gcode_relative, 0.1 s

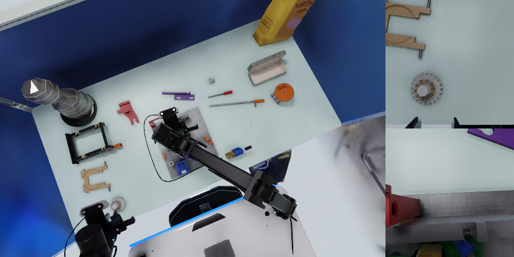R 446 -21 57, 48 -3 -88, -8 -100 -1, 16. L 230 271 193, 46 -2 -89, -2 -100 1, 26. Camera 284 -35 968, 14 -6 -99, -37 -93 0

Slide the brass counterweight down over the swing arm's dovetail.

T1 G91 G1 X0.6 Y0.1 Z-1.9 A0.0 B0.0 C0.0 S0.0
T2 G91 G1 X0.0 Y0.0 Z0.0 A0.0 B0.0 C0.0 S25.4
